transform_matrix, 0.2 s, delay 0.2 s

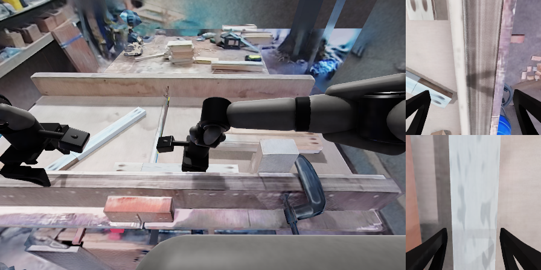R 418 102 25, 0 28 -96, 100 -1 0, 54. L 335 404 153, 0 0 -100, -100 1 0, 86. Base. Camera 64 61 536, 70 0 -72, 0 -100 0
right matrix: 0.013 1.000 0.002 0.418 0.960 -0.013 0.278 0.102 0.278 -0.002 -0.960 0.025; gripper: 0.054
left matrix: -0.007 -1.000 0.002 0.335 -1.000 0.007 0.001 0.404 -0.001 -0.002 -1.000 0.153; gripper: 0.086
base: 0.000 0.000 0.000

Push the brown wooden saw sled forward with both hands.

right matrix: 0.008 1.000 0.011 0.420 0.958 -0.011 0.286 0.104 0.286 0.009 -0.958 0.078; gripper: 0.055
left gripper: 0.088
